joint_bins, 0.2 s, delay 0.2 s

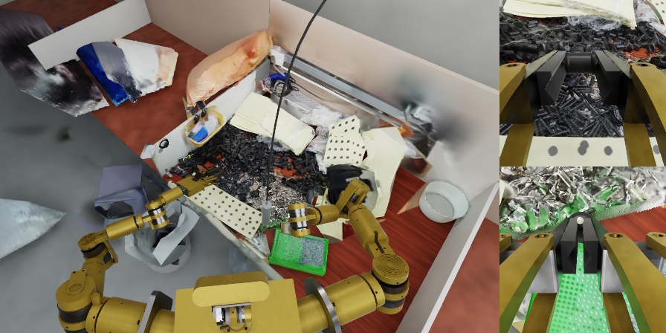R joints -28 74 31 -122 46 130 98, 364 -231 93, 43 -3 -90, -11 -99 -2, 4. L joints 33 59 -15 -87 -19 31 -59, 646 74 152, 62 -66 -42, -66 -73 18, 28. Camera -129 -39 1346, 55 -3 -83, -8 -100 -2

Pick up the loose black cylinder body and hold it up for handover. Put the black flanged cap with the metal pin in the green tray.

125 147 110 129 128 128 157 0 124 121 143 136 118 81 142 1
